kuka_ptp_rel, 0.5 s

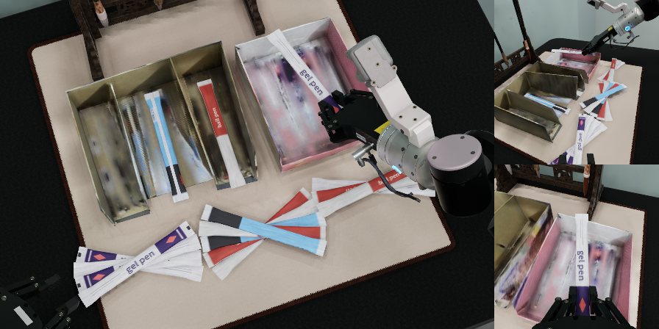R joints 19 42 -32 -103 56 41 -18, 535 -177 89, 73 27 -62, 35 -94 0, 17. L joints -13 87 42 -108 -56 -5 -35, 366 224 148, 40 -79 -46, -89 -46 1, 28. Camera 179 49 1000, 31 -9 -95, -28 -96 0

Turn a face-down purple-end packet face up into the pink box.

R: PTP_REL {A1 1.49, A2 -1.66, A3 -1.85, A4 3.88, A5 -0.62, A6 1.30, A7 0.82}
R: GRIP(13.0)
L: PTP_REL {A1 -0.03, A2 0.20, A3 0.11, A4 0.14, A5 -0.07, A6 -0.30, A7 -0.20}
L: GRIP(27.7)
